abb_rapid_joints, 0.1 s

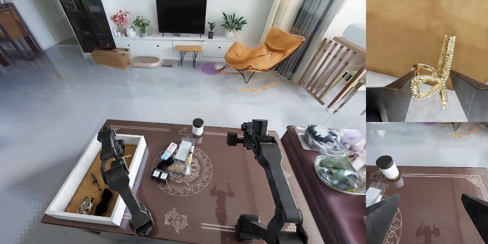R joints 0 70 74 -43 0 1, 357 -231 295, 77 0 -63, -2 -100 -2, 86. L joints 34 113 89 -65 0 -71, 314 437 87, 2 2 -100, 97 24 3, 45. Camera -128 35 888, 70 5 -72, 5 -100 -1
T_ROB_R: MoveAbsJ [-0.3,70.1,74.1,-43.1,0.0,1.2], vmax, fine, tool0;
T_ROB_R: g_MoveTo 86.0;
T_ROB_L: MoveAbsJ [33.8,112.5,89.4,-65.4,0.0,-70.5], vmax, fine, tool0;
T_ROB_L: g_MoveTo 45.5;

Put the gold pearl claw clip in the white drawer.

T_ROB_L: MoveAbsJ [34.0,115.8,85.5,-59.4,0.4,-74.0], vmax, fine, tool0;
T_ROB_L: g_MoveTo 0.0;
